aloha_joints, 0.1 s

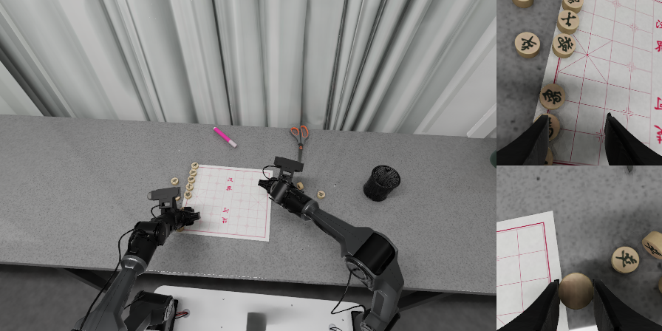R joints 46 109 -88 -29 52 70, 385 -32 55, 55 3 -83, -16 -98 -14, 25. L joints -5 57 -34 -8 33 -11, 263 265 65, 59 -11 -80, 9 -97 21, 41. Camera -116 43 905, 56 3 -82, 6 -100 0
[-0.094, 0.996, -0.597, -0.148, 0.570, -0.194, 0.41, 0.808, 1.906, -1.543, -0.507, 0.899, 1.213, 0.25]

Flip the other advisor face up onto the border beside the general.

[-0.084, 1.051, -0.647, -0.325, 0.653, -0.228, 0.41, 0.801, 1.875, -1.448, -0.481, 0.684, 1.226, 0.18]
